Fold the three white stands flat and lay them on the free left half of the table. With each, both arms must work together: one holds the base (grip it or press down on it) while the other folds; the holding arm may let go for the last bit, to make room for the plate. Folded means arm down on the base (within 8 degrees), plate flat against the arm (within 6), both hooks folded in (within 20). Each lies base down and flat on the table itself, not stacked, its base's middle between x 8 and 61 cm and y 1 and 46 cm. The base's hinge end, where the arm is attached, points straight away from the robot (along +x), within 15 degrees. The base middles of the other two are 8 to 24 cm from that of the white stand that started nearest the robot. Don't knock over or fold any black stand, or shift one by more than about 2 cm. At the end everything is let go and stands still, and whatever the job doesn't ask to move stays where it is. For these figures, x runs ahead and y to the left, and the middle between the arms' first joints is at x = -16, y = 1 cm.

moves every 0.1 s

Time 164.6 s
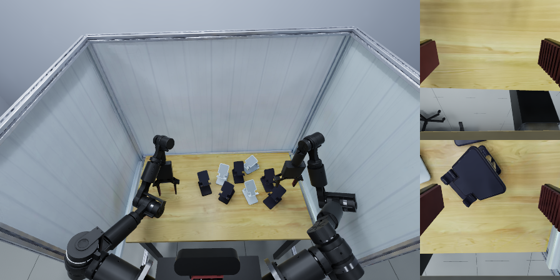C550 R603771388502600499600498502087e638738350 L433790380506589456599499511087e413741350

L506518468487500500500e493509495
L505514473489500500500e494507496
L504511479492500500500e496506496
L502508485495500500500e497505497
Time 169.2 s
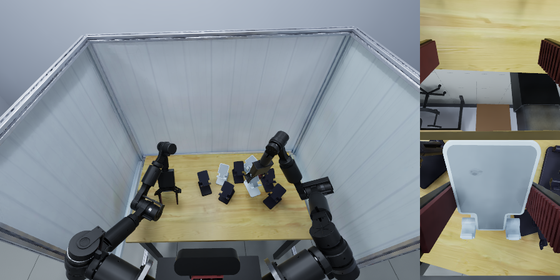C550 R558764396494599516594500535064e613732362 L435796368506580441599500511087e410745348

R491448498
R481452493
R472456489e477461516
R481474493e490473510
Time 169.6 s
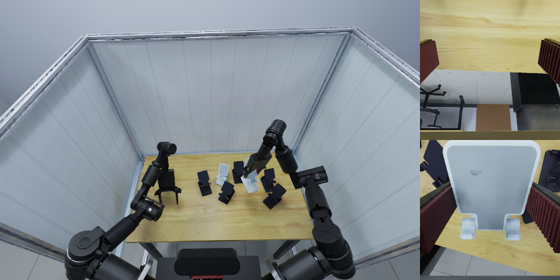C550 R551746393494599516594500535064e605719369 L435796368506580441599500511087e410745348

R495490499
hold
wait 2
R493503499499501501490e496502499
R472512496497503503490e484506498
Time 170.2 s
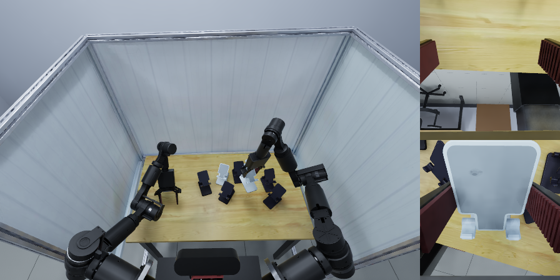C550 R548746392493599515594501534064e601718369 L435796368506580441599500511087e410745348

R445523491494505504490e467510496
R421534482492506503490e450512493
R405542472492507502490e438512488
R398549461493507500490e432511482
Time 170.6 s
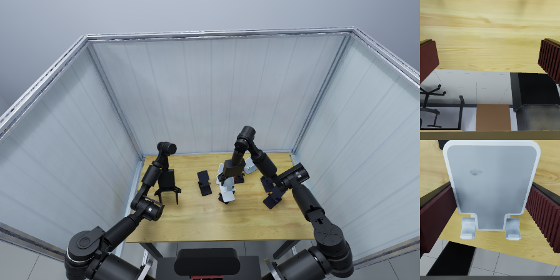C550 R515761383491599505597508522064e582722365 L435796368506580441599500511087e410745348

R398553451496506498490e429508475
R406554446500505496490e431504470
R415552444504504495490e434500465
R430546448507503496490e443498464
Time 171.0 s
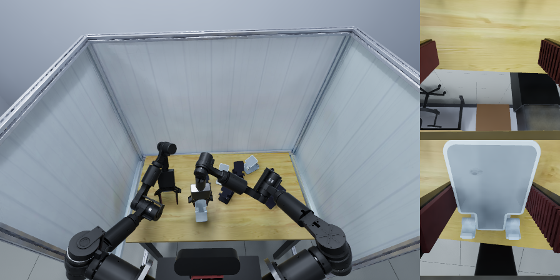C550 R479783362496600507599503512064e556723352 L435796368506580441599500511087e410745348

R447536456508501497490e455497467
R461526467508500498490e466496473
R477515480506499499490e480497483
R491506492e492499493
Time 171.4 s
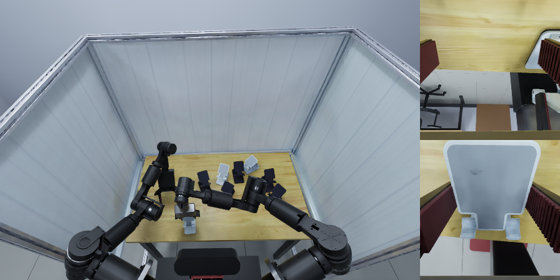C550 R465792350498599516599500512064e544722342 L435796368506580441599500511087e410745348

R498501498
hold
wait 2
L509500502500501500500e502495503
L530500504500504499500e508485508
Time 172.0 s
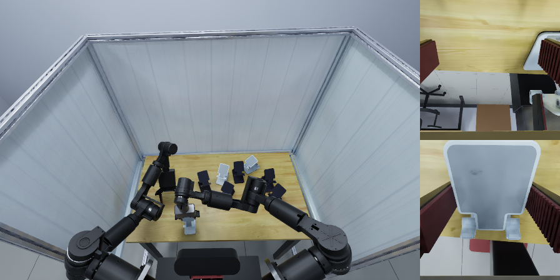C550 R465793349498599517599500512064e544722342 L438796369506581441599500510087e411743349

L549499504500505499500e514473513
L555499503e518467515
L548500502500500501500e517468512
L530500502500498501500e511478507
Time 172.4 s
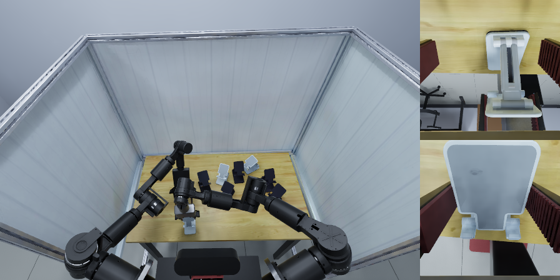C550 R465793349498599517599500511064e544722342 L458796370505581441600500508087e416732354

L512500501e504491503
L502500500
hold
hold
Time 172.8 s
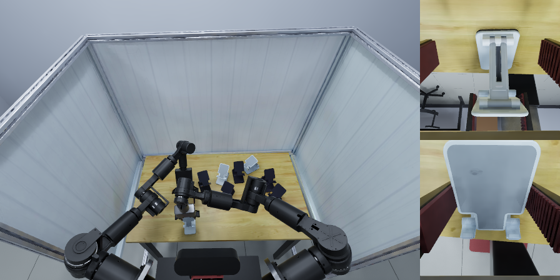C550 R465793350498599517599500511064e544722342 L460796370505581441600500508087e417731354

hold
L504514491e499513493
L511539471500499500500e498537478
L512544465e496542473
L507525477e498523484
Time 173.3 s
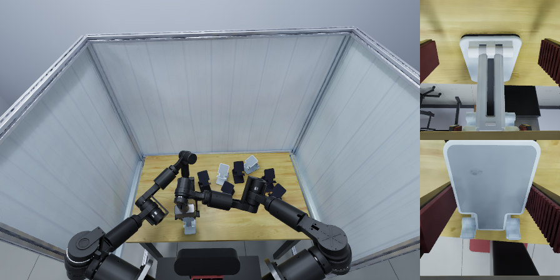C550 R465793350498599517599500511064e544722342 L464809360506580440600500510087e417741348

L502506493
hold
hold
hold
R500500500500500500515 L500500500500500500460
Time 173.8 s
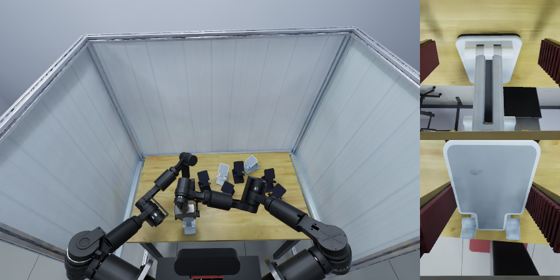C550 R465793350498599517599500511064e544722342 L464809360506580440600500510083e417742347

R500500501500500500515 L500500500500500500460
R500500500500500500513 L499500500500500500460
R500500500500500500505 L500500500500500500477
L500500500500500500493
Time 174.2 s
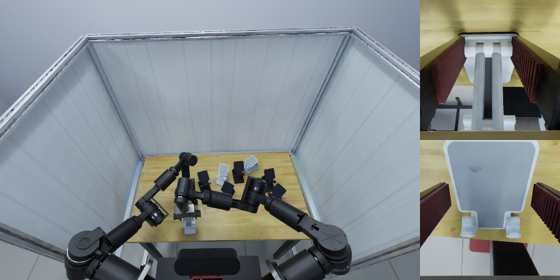C550 R465792350498599517599500511076e544722342 L464809360506580441600500509043e417742347

L500500500500500500493
L500500500500500500493
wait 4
R500492498
R501484495
R501479494
R500477494e498482506
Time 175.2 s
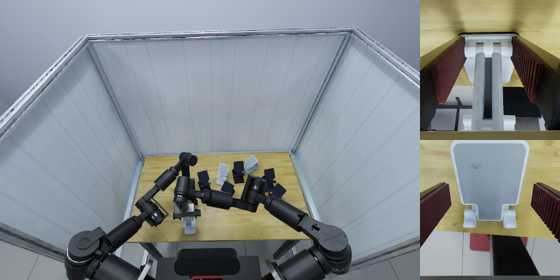C550 R465786348498599517599500511076e543720342 L464809360506580441600500509043e417742347

R499490493500500500460e500486506
R500503493500500500460
R501511494503500500460
R501514495506500500460
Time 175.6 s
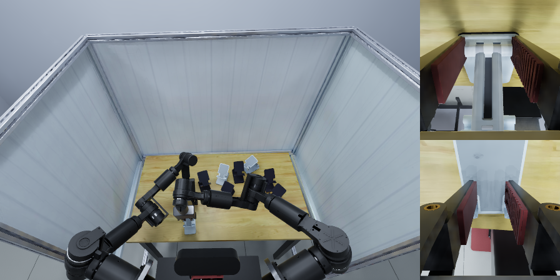C550 R466786346498598519600500510028e543718343 L464809360506580441600500509043e417742347

R501514495507500500472
R500514496507500501487e500499500
R500514496508500501500e500497500
R501509498505499500500
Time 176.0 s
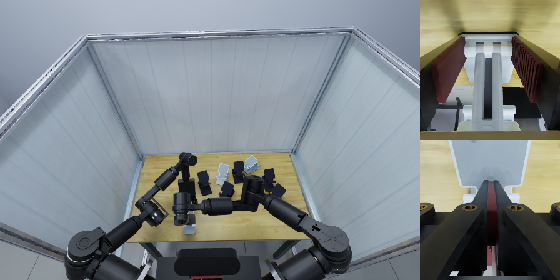C550 R466792344497596529600500509000e543719343 L464809360506580441600500510043e417742347

R500508504
R499509508
R500510509
R500509511e502493505
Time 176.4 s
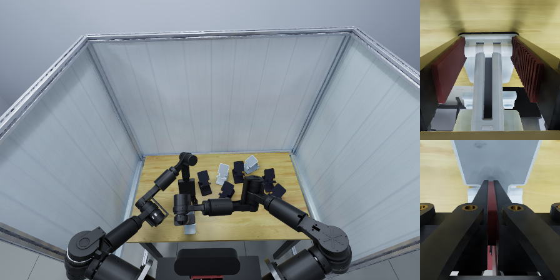C550 R465796346496595530599501510000e543719343 L464809360506580441600500510043e417742347

R500507513e502491506
R500505515
R500503509
R501484499
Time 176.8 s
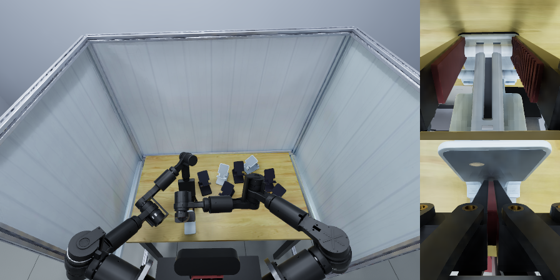C550 R465797350497595530599500510000e544717345 L464809360506580441600500510043e417742347

R501466493
R499455497
R499452501e494467505
R498463515e498469507
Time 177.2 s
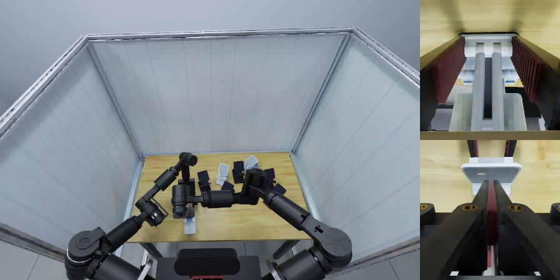C550 R465780350497595530599500511000e543708347 L464809360506580441600500510043e417742347

R497474527
R498480530
R498481531
R499494518
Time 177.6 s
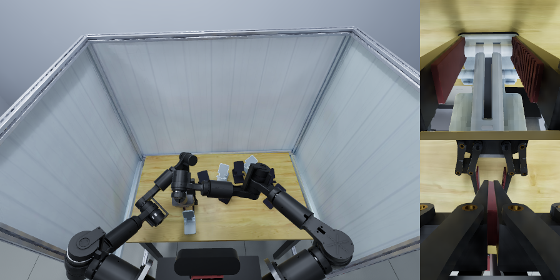C550 R464773362497595530599500510000e543702349 L464809360506580441600500510043e417742347

R500508505
R500514500
R500515499e501501500
R501512499e501499501
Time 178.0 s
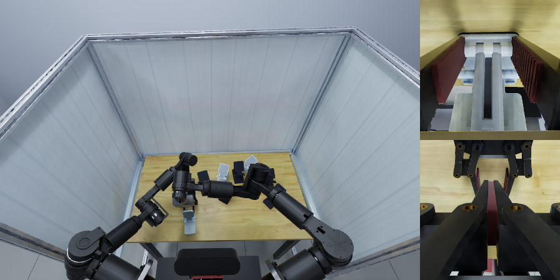C550 R464778362497595530599500510000e544703349 L464809360506580441600500510043e417742347

R501512500
R500514500
R500514499
R501515499
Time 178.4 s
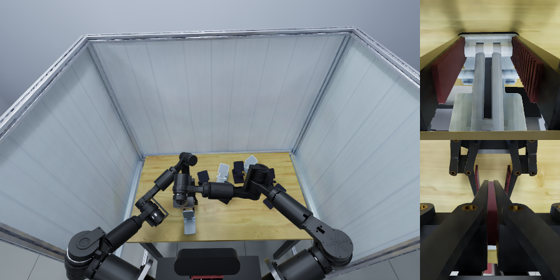C550 R464782362496595530599500510000e545704349 L464809360506580441600500510043e417742347

R500513499
R500510494
R501508489
R501507487e498498499
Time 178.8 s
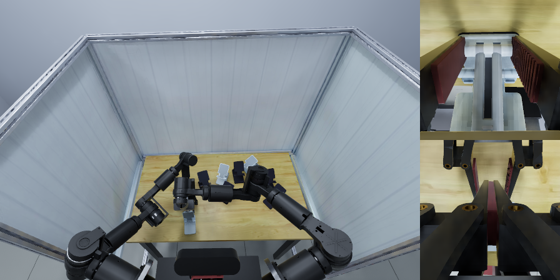C550 R464787360497595530600500509000e545707349 L464809360506580441600500510043e417742347

R501507487e498498499
R502507488
R501507487
R501508486
